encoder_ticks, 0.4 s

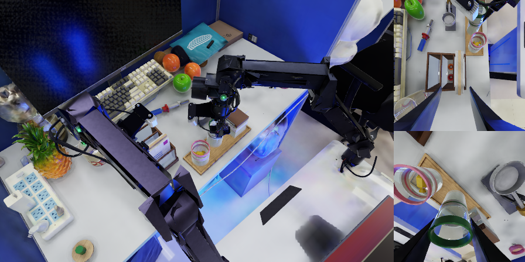R joints 45 135 135 -85 1 -7, 340 27 100, 2 4 -100, 78 -63 -1, 56. L joints 7 113 115 -90 30 92, 389 274 185, 7 -50 -87, -99 -12 -1, 51. Camera 18 368 766, 44 -35 -83, -62 -78 0
2556,3583,3581,1080,2054,1971,56,2132,3333,3354,1028,2386,3093,51

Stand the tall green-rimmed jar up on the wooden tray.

2556,3583,3577,1054,2060,1971,15,2132,3332,3353,1012,2385,3096,50
